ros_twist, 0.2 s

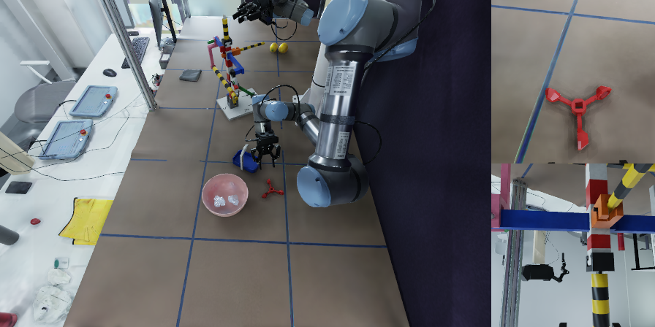R 449 -83 486, 79 57 -23, -59 81 0, 44. L 298 466 77, -13 55 -83, 97 23 0, 59. Camera 360 1117 1016, 3 -58 -82, -100 -4 -2

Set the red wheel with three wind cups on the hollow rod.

right_twist: {linear: {x: 0.001, y: -0.058, z: -0.004}, angular: {x: 0.03, y: 0.00, z: 0.20}}
right_gripper: {position: 0.045}
left_twist: {linear: {x: 0.000, y: 0.000, z: 0.000}, angular: {x: 0.00, y: 0.00, z: 0.00}}
left_gripper: {position: 0.059}
